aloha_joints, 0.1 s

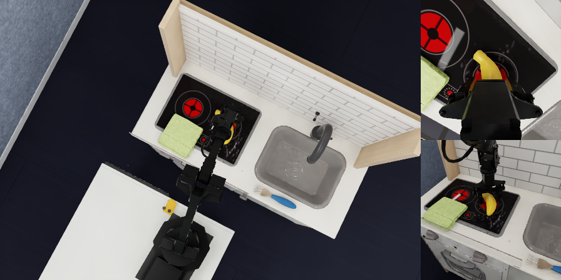R joints 9 37 3 4 49 -36, 379 65 33, -1 0 -100, 68 -74 -1, 50. Camera 147 0 1445, 11 6 -99, 50 -86 1
[0.165, 0.637, 0.061, 0.067, 0.857, -0.633, 0.89]

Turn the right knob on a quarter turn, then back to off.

[0.187, 0.484, 0.138, -0.018, 0.868, -0.505, 0.90]
